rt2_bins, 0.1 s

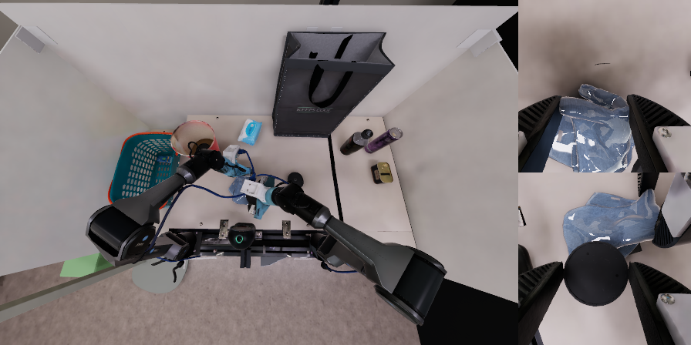R 188 -7 79, 12 42 -90, 94 -33 -3, 73. L 289 50 42, 5 -36 -93, -19 -92 35, 69. Camera 110 -25 690, 28 0 -96, 1 -100 0

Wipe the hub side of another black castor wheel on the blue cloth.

0 125 130 127 128 129 129 107 128 127 128 128 128 128 132
